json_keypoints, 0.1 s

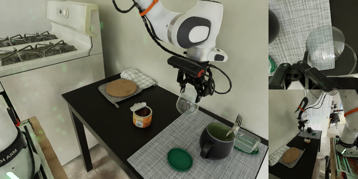R 623 -183 140, 1 -2 -100, 16 99 -2, 77. Camera 97 -432 507, 56 64 -53, 76 -65 1
{"arm": {"points": [622.0, -180.4, 259.9, 615.6, -231.1, 140.9, 631.2, -135.2, 138.9]}}

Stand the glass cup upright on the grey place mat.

{"arm": {"points": [632.3, -199.0, 245.9, 628.6, -226.9, 125.7, 636.8, -170.1, 126.0]}}
